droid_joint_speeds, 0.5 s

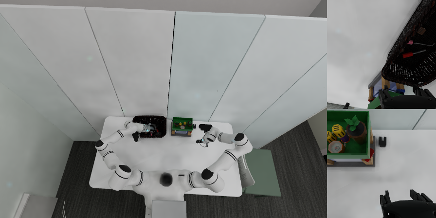R joints 65 55 2 98 -100 36 61, 344 -293 113, 21 0 -98, 0 -100 0, 51. L joints -43 -81 -55 -86 -81 50 24, 414 68 172, 28 -53 -80, 88 47 0, 58. Camera -141 22 1462, 50 1 -86, 3 -100 1

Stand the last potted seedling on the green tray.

[0.00, 0.00, 0.00, 0.00, 0.00, 0.00, 0.00, 0.17, 0.07, 0.00, -0.05, -0.03, 0.02, 0.03, 0.04, 0.05]
